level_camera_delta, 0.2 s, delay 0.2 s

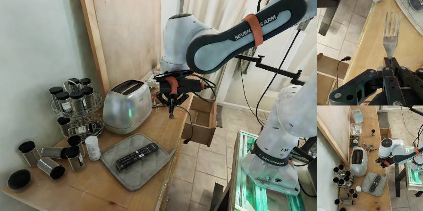R 71 364 532, 3 100 5, -100 3 -5, 7. Camera 795, 3 54 84, 100 -5 0

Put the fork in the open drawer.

R555504560500510504493
